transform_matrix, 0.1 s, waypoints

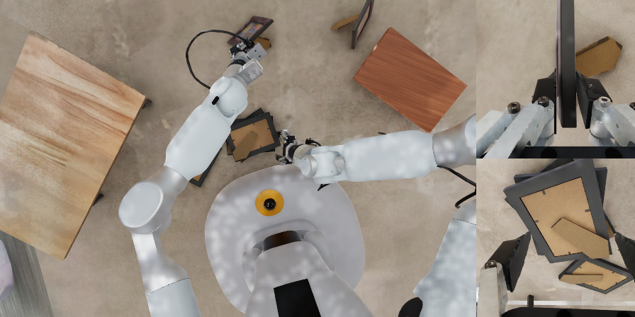R 271 -85 162, 13 29 -95, -94 33 -2, 75. L 627 -94 165, 52 -35 -78, -84 -39 -38, 16. Camera 467 -19 1162, -20 8 -98, -31 -95 -1
right matrix: -0.307 -0.943 0.127 0.271 -0.897 0.331 0.293 -0.085 -0.318 -0.024 -0.948 0.162; gripper: 0.075
left matrix: 0.169 -0.839 0.517 0.627 -0.850 -0.390 -0.354 -0.094 0.499 -0.380 -0.779 0.165; gripper: 0.016

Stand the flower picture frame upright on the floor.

right matrix: -0.286 -0.951 0.120 0.272 -0.904 0.309 0.296 -0.082 -0.318 -0.024 -0.948 0.162; gripper: 0.068
left matrix: 0.173 -0.837 0.519 0.628 -0.853 -0.391 -0.345 -0.092 0.492 -0.383 -0.782 0.165; gripper: 0.046
